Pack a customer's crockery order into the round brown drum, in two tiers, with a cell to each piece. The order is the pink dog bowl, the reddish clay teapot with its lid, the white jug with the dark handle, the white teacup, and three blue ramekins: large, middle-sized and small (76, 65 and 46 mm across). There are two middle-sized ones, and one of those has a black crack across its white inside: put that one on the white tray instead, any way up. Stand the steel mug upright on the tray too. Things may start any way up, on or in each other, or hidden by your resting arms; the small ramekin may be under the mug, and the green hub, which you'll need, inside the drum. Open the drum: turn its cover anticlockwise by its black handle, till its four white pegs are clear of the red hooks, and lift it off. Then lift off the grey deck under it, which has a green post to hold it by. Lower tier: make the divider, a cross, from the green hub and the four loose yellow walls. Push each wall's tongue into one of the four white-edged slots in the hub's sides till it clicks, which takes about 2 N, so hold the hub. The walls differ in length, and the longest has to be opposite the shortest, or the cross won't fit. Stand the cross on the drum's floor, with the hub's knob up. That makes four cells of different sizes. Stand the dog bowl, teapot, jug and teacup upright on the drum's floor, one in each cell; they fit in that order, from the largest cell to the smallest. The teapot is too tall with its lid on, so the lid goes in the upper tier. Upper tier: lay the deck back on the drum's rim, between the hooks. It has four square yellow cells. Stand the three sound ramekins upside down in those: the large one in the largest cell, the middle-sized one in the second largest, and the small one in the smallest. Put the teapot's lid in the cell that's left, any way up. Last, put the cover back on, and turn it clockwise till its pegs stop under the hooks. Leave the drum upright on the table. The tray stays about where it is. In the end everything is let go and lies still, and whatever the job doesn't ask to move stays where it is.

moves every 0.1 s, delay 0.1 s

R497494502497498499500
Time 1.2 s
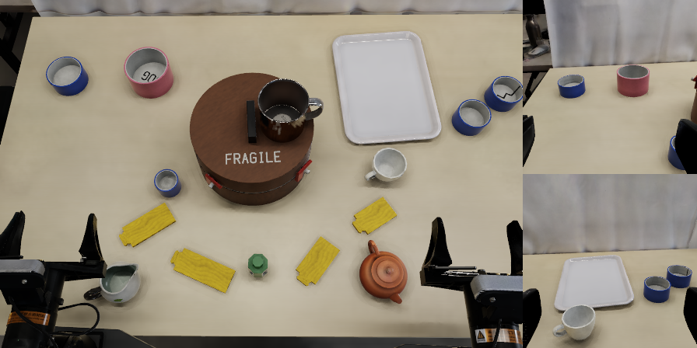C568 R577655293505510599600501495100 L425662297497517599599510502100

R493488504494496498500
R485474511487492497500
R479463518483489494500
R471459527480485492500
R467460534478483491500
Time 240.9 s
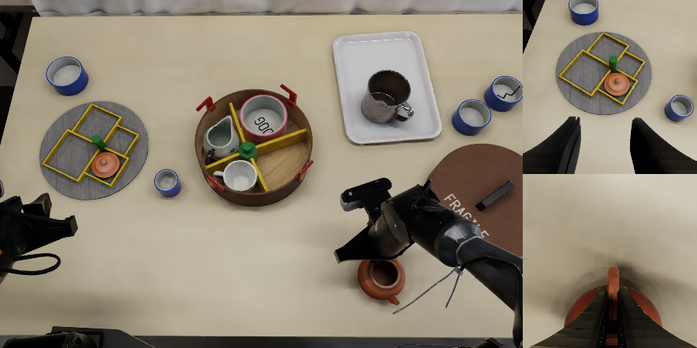C568 R551700292500600500595500533008 L421651299491568573599502510036

R501473502500504500493
R504477503500514501493
R506484503500523501493
R508492504500532501493
R509496505500536501493
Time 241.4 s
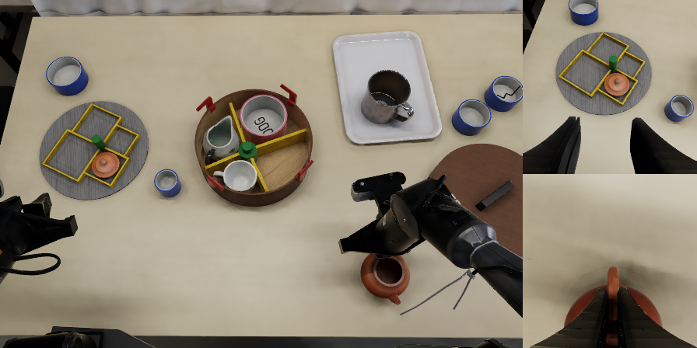C568 R553695293500600500599500516008 L421651299491568573599502510036

R510497505500538501493
R510498504500539501493
R510499504500539501493
R510500503500539501493
R510501502500539501493
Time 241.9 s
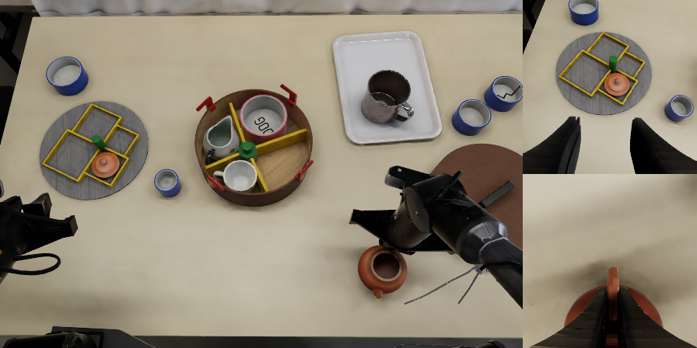C568 R557695295500600500593500464008 L421651299491568573599502510036

R510501501500539501493
R510501501500539501493
R509501502500538501493
R507501502501530501493
R505501501501523500493
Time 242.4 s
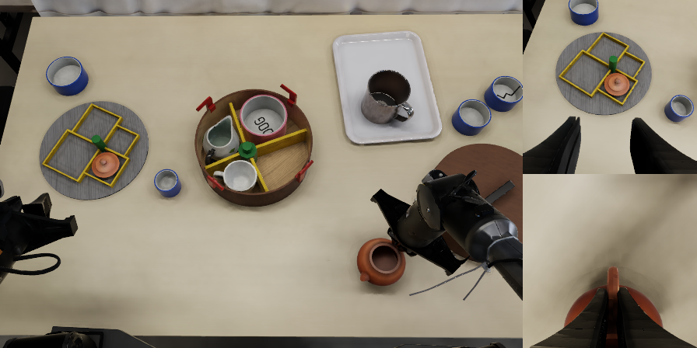C568 R562696295500600499562499422008 L421651299491568573599502510036

R502500501500513500493
R500499501500506500493
hold
hold
hold
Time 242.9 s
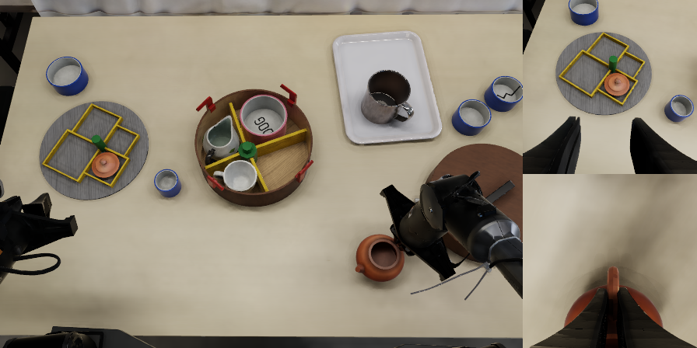C568 R563696295500600500549499413008 L421651299491568573599502510036

R499501501
R499502501
R499505502
R499508501
R498509501
R499509500500499501493
R499509500
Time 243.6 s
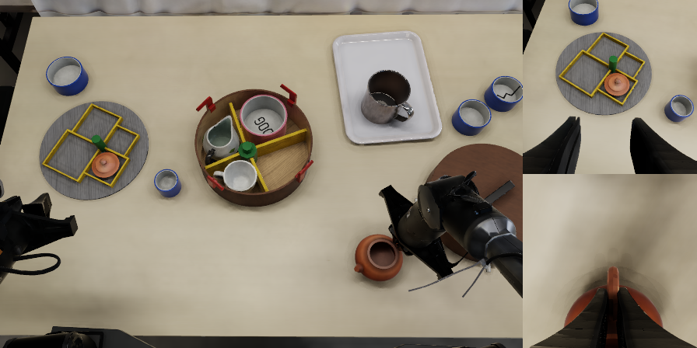C568 R563698295500600500549499413008 L421651299491568573599502510036

R498507499
R499506499
R499503499
R499502499
hold
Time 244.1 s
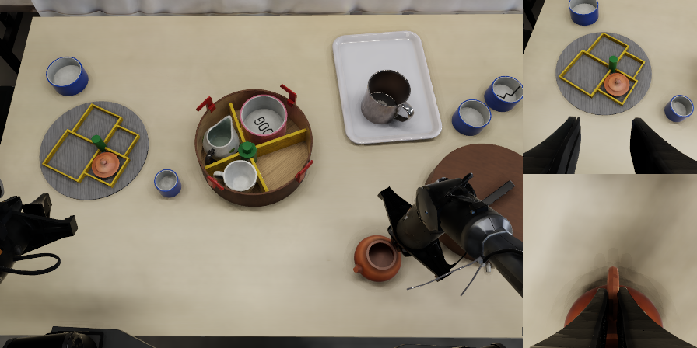C568 R563700295500600500549500413008 L421651299491568573599502510036

hold
hold
hold
hold
hold
hold
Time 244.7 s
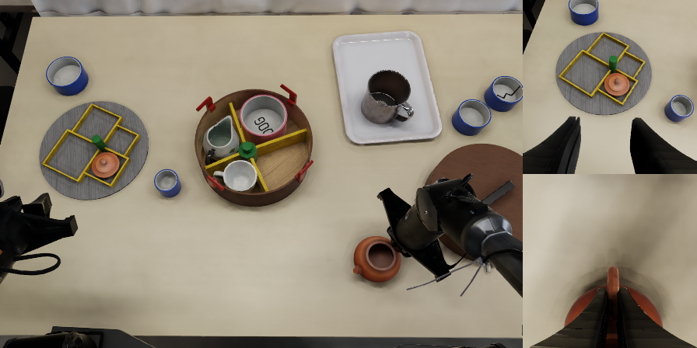C568 R562700295500600500550500413008 L421651299491568573599502510036

R500500500500500500524 L506492505502503500500
R500500500500500500524 L512485511503506500500
R500494500501500500518 L530472523504514499485
R500489501 L543464531505519498485
R502477500 L559468535502523498491
R504467500 L568476535500525498500
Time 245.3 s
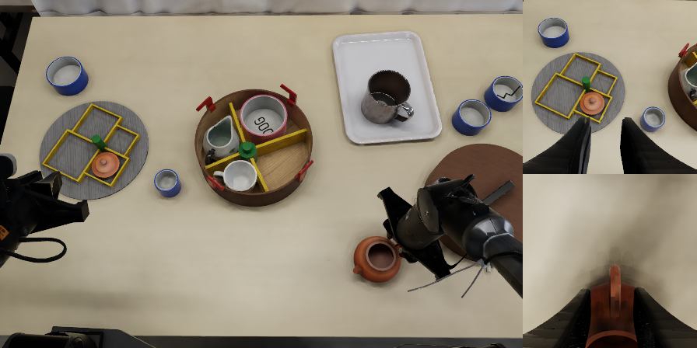C568 R562699295499600501550501413031 L431642307505565576600501493023

R519461496506501500500 L576492531496524500500
R532459492512501500500 L579502527493523501500
R547458489520501497500 L580513520492521502500
R557459484525501493500 L580519515491520503500
R562456483528501486500 L580526510491519504500
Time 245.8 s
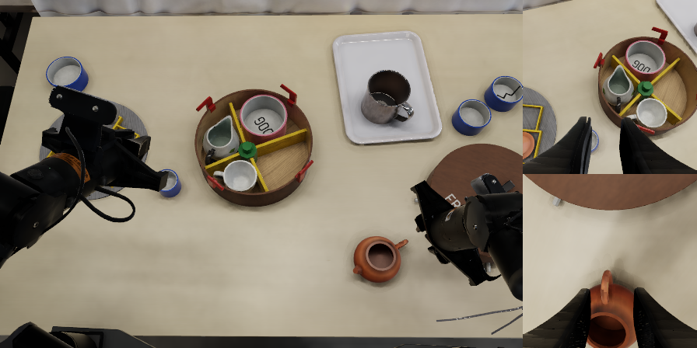C568 R573683294499598519547517413031 L463642318528571564592500460022

R562452483528501480500 L579527506492517505500
R561449481523502474500 L579529501493516505500
R561448479519504470500 L578530497494515505500
R561452471510506467500 L578531493495514504500
R562454466503508466500 L577531490496514504500
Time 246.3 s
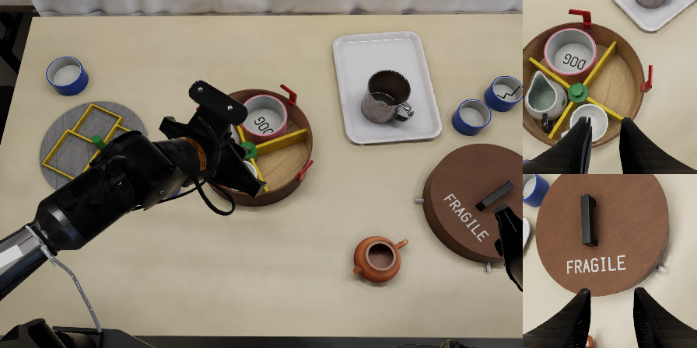C568 R597665286528582549550532419031 L496655320536581547579500439022

R559461461494509469500 L577530487498513503500
R556467456488510472500 L576530484498513502500
R541476463487508479500 L575529480499512501500
R529482471489505485500 L575529477500512501500
R517487484494503491500 L574528472500512499500
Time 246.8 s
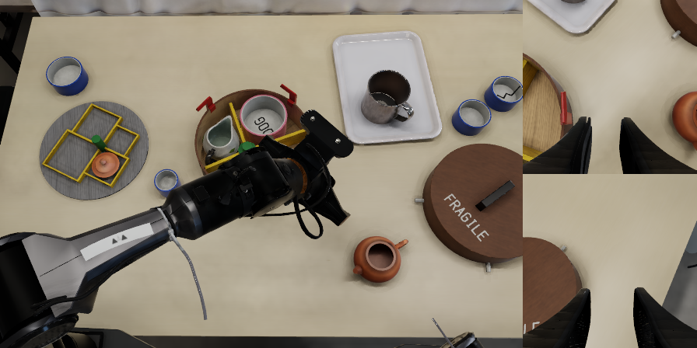C568 R618655270561572534545505411031 L528669313540584536565501424022

R510489492497501494500 L573527470501512499500
R505491499500500496500 L570526467501511498500
R504491501501500497500 L568525465501510497500
R504491502 L552519470501508497500
R504491501 L538513476501506497500
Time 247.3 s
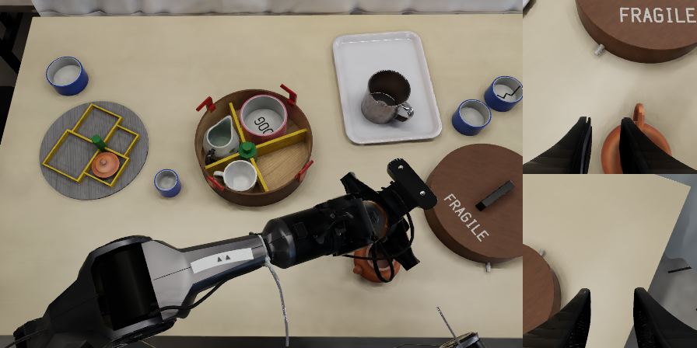C568 R620654266564571530544498410031 L557682301547583529552501415022

R503493501 L520504487501503498500
R502496501 L509498495
L503496499
L501496500
L500497500
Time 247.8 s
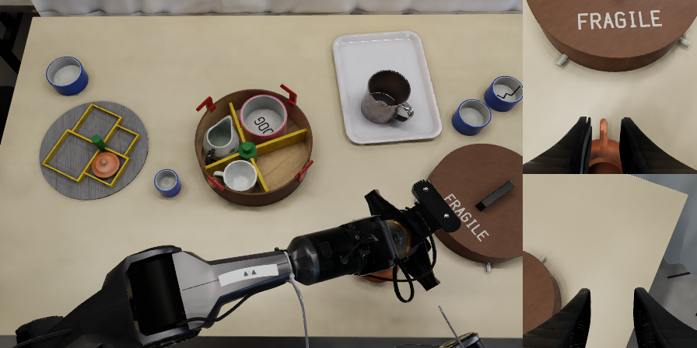C568 R621652266566569530544498410031 L564685296550582528548501412022

L500497500
L500497500
L500498500
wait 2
L499503500
L499508500
L500517500499499500500
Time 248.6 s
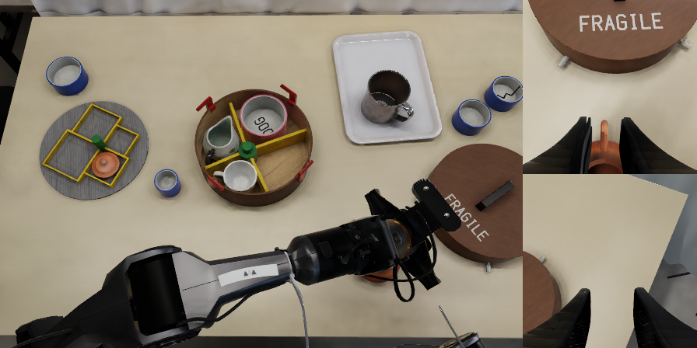C568 R621652266566569530544498410031 L564685296550582528549501413022

L499526500
L499534499
L498538499
L499535499
L499530499
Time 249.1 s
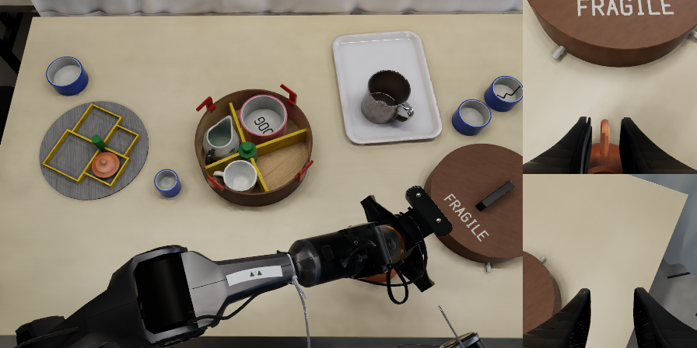C568 R621652266566569530544498410031 L564693296550582529550500413022

L499522499
L499516499
L499511499
L498508499
L498507498
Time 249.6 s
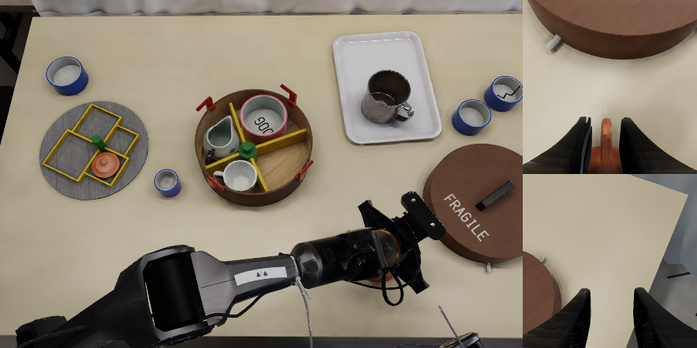C568 R621652266566569530544498410031 L564699296550581529550500413022

L498507498
L498507499
L498507498
L498505499
L499502499
hold
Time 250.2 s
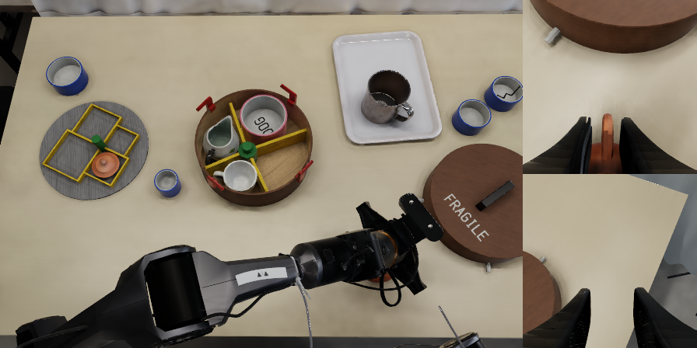C568 R621652266566569530544498410031 L564700296550582528550500413022

hold
hold
L501499500500500500489
L501499500500500500489
L500499500500500500493
L500499500
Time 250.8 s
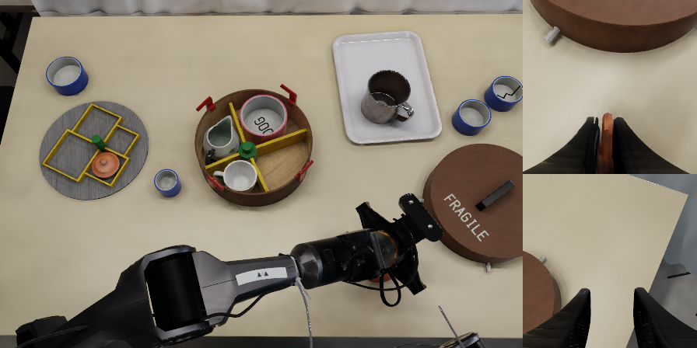C568 R621652266566569530544498410031 L564701296549582528550500413012

hold
hold
hold
L500500500500500500490
L500500500500500500490
L500500500500500500493
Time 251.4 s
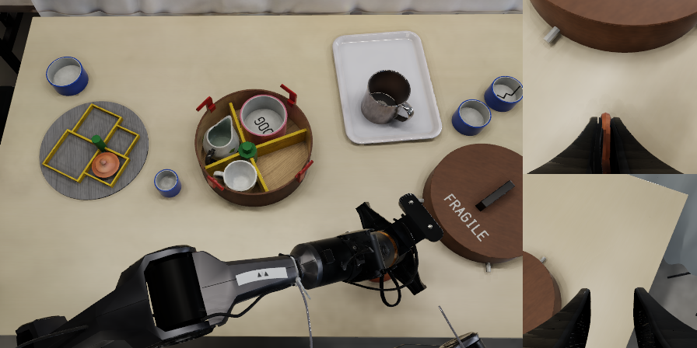C568 R621652266566569530544498410031 L564701296549582528550500413008

L500500500500500500493
L500500500500500500493
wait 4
L500494500
L500488500
L496478503
L492468506500498500493
L480458516500496499493
L469453525500493498493
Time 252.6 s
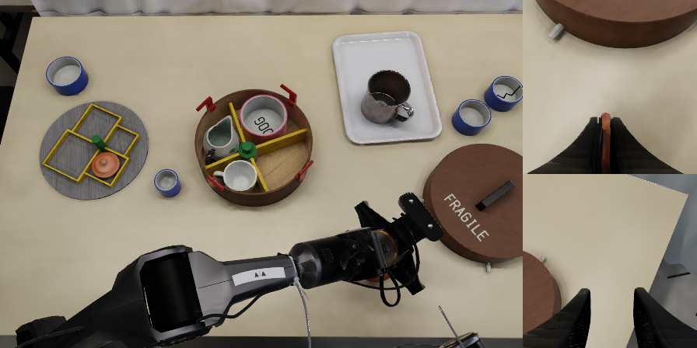C568 R621652266566569530544498410031 L562697296547583528550501413008

L457453534501491497493
L449456538501489497493
L446457537501489497493
L447455536502489496493
L447455537503489495493
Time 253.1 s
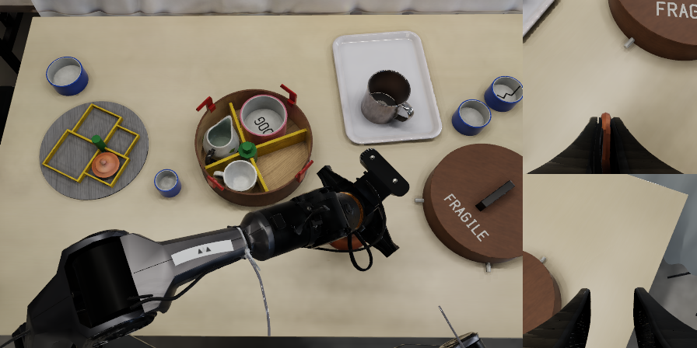C568 R621652266566569530544498410031 L545681309546582535561500420008

L447456537503488494493
L447464540503487495493
L447471543502487496493
L455490547500487498493
L461507550499487501493
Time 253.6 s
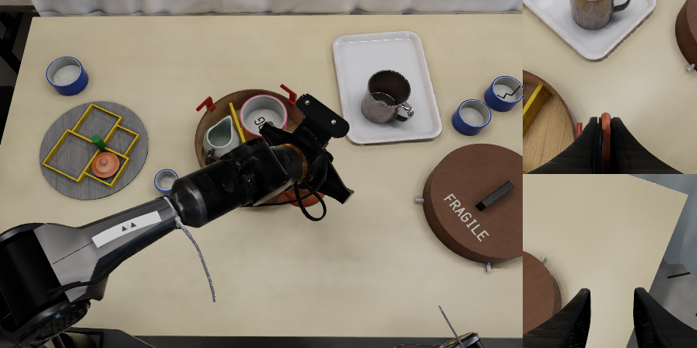C568 R621652266566569530544498410031 L525667326543578545573499432008

L476526548497489503493
L489539546496492504493
L498536535496495503493
L502527526498497502493
L503511515
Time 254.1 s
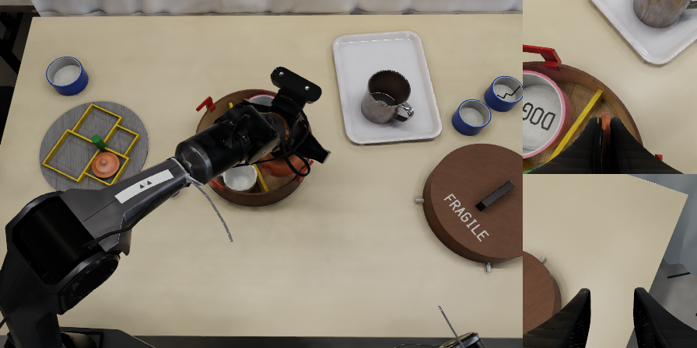C568 R621652266566569530544498410031 L517680342532583546581501442008

L502500509
L501494506
L500493506
L500494505
L500494505
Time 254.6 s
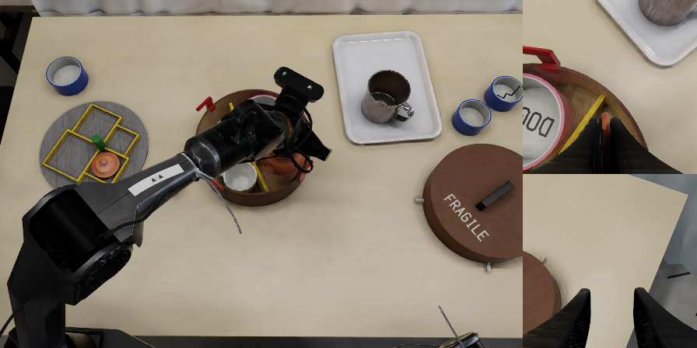C568 R621652266566569530544498410031 L518683344532583546582501442008

L500495504
L500496503
L500498501
hold
hold
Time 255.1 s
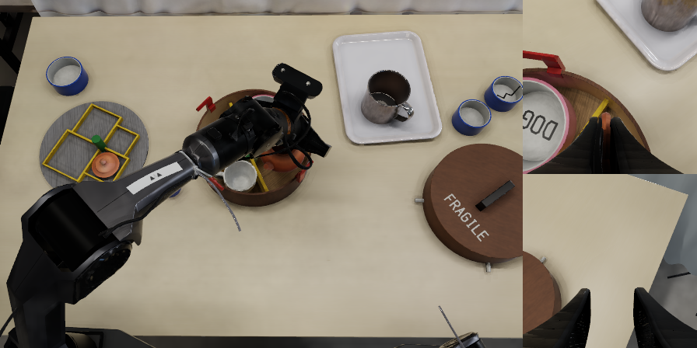C568 R621652266566569530544498410031 L517682345532583546582500443008

hold
L500501501499500500493
L500504502
L500507501
L499511500
L499512500
L500513499
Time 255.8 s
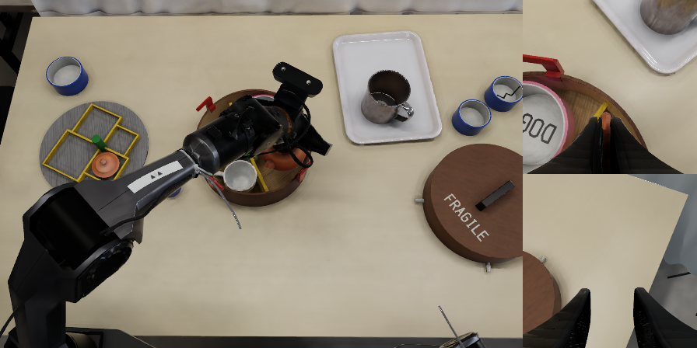C568 R621652266566569530544498410031 L518682346533582547582500443008

L500515497
L500513497
L500513496
L500513497
L499514497
